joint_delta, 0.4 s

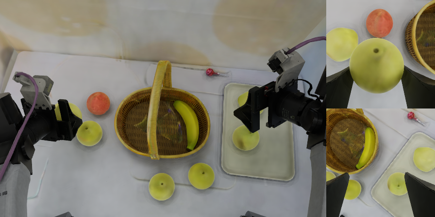R joints -18 68 70 -55 -43 -28, 284 -216 245, 63 51 -58, 50 -85 -20, 86. L joints 20 62 43 -28 33 11, 286 242 145, 73 -32 -61, -20 -95 25, 68. Camera 3 4 864, 40 -2 -92, -1 -100 2

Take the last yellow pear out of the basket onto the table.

R500500500500500500501 L640512449503607679487
